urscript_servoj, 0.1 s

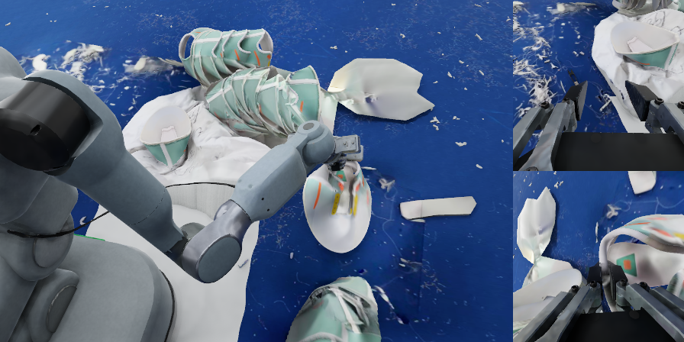R joints -67 59 64 81 92 -28 48, 418 -707 232, 50 -40 -77, -86 -15 -48, 9. L joints 115 -66 -33 -125 -20 18 3, 300 207 245, 76 -24 -61, -24 -97 8, 51. Camera -266 -539 1053, 58 9 -81, 17 -99 1
servoj([-1.1628, 1.0341, 1.1220, 1.4160, 1.5985, -0.4945, 0.8462]) # right
rq_move(232) # right
servoj([2.0122, -1.1466, -0.5733, -2.1875, -0.3537, 0.3148, 0.0492]) # left
rq_move(128) # left

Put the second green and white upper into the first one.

servoj([-1.3389, 1.0319, 1.1988, 1.6207, 1.7625, -0.4871, 0.8470]) # right
rq_move(255) # right
servoj([1.9700, -1.0496, -0.6594, -2.2083, -0.4794, 0.3875, 0.1895]) # left
rq_move(154) # left
